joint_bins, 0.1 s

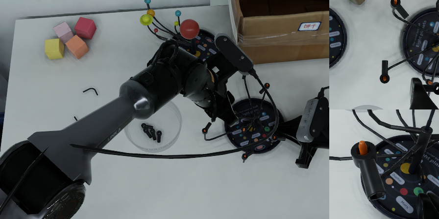R joints -6 130 -48 -83 -58 14, 355 -159 16, 31 79 -52, 93 -36 0, 0. L joints -38 122 -97 -6 48 18, 379 -39 115, 20 -28 -94, -81 -58 0, 24. Camera 20 -23 884, 40 11 -91, 2 -99 -11

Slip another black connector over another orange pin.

128 128 129 128 128 128 0 128 128 128 128 128 128 0
